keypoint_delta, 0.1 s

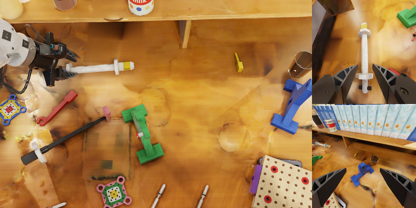R 446 546 279, -34 60 73, 91 3 41, 89. L -248 726 455, 46 84 28, 9 27 -96, 48. Camera 784, 0 91 42, 100 0 0

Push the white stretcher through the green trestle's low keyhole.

L509507503499499506501502494
